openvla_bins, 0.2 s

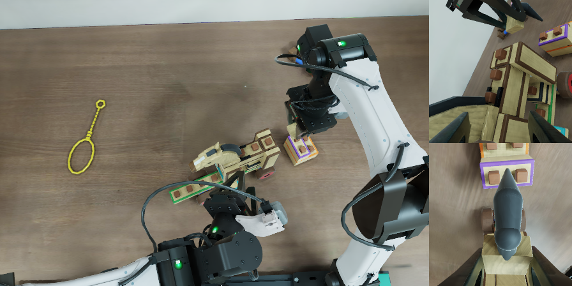R 181 -33 787, -14 46 88, 35 85 -39, 30. L 58 81 700, 36 -69 63, 45 72 53, 43. Camera 896, 0 -35 -94

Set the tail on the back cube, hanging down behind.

117 132 120 127 119 130 0 128 128 128 128 128 128 116
